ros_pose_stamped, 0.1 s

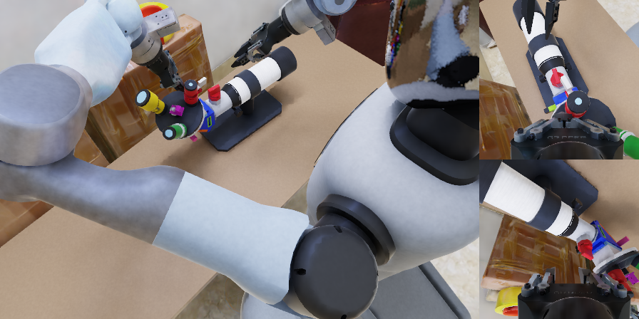R 487 -149 714, 54 44 -71, -56 83 9, 37. L 521 0 697, -4 -37 -93, -87 47 -15, 0. Camera -15 357 1415, 36 -37 -86, -72 -70 0
right_pose: {position: {x: 0.4867, y: -0.1492, z: 0.7141}, orientation: {x: -0.253, y: 0.890, z: 0.149, w: 0.347}}
right_gripper: {position: 0.0374}
left_pose: {position: {x: 0.5213, y: -0.0002, z: 0.6966}, orientation: {x: 0.492, y: -0.850, z: 0.152, w: 0.110}}
left_gripper: {position: 0.0000}

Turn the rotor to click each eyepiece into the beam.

right_pose: {position: {x: 0.4866, y: -0.1492, z: 0.7140}, orientation: {x: -0.253, y: 0.891, z: 0.150, w: 0.347}}
right_gripper: {position: 0.0372}
left_pose: {position: {x: 0.5236, y: -0.0038, z: 0.7006}, orientation: {x: 0.490, y: -0.851, z: 0.155, w: 0.112}}
